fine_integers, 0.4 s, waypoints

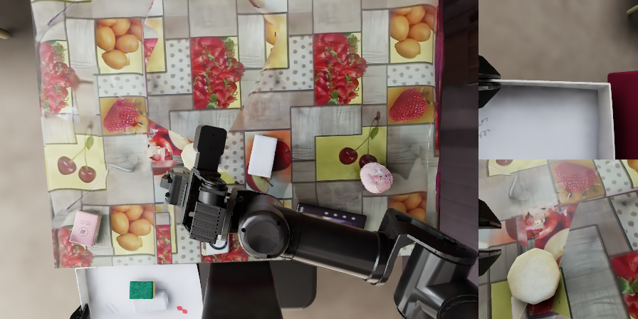R 166 134 72, 9 36 -93, -18 -91 -37, 22. L -205 396 -75, 40 2 -91, 5 -100 0, 3. Camera 296 18 875, -11 -1 -99, 1 -100 1
16554,13376,7164,-27456,2793,-720,2165,-20535,39626,-7536,-30601,-710,-6452,325

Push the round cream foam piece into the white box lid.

22426,9825,6900,-28342,4098,-1841,2070,-20533,39642,-7534,-30615,-699,-6452,0
